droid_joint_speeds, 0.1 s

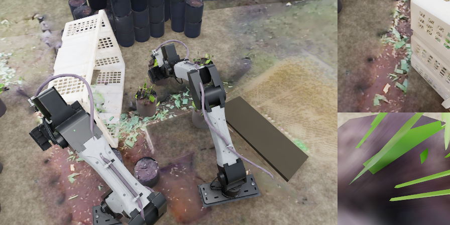R joints 11 142 106 -11 -7 -7, 606 -51 63, 63 26 -73, 36 -93 -2, 73. L joints 33 54 80 -72 1 0, 187 314 381, 59 38 -71, 55 -83 1, 94. Camera -304 95 1084, 55 -12 -83, -21 -98 0

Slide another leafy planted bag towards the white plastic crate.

[0.31, -0.08, -0.19, 0.11, 0.48, 0.39, 0.30, 0.00, 0.00, 0.00, 0.00, 0.00, 0.00, 0.00]
